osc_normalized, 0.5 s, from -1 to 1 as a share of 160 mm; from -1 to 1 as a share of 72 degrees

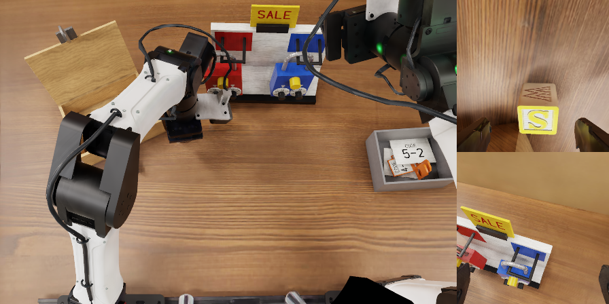R 419 -163 358, 77 22 -60, 27 -96 0, 90. L 373 123 50, 4 8 -100, -98 -18 -5, 57. Camera 12 24 910, 33 0 -94, -2 -100 -1

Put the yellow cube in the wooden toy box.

[0.000, 0.000, 0.000, 0.000, 0.000, 0.000, -1.00, 0.001, -0.002, -0.015, -0.001, -0.003, 0.000, -0.26]
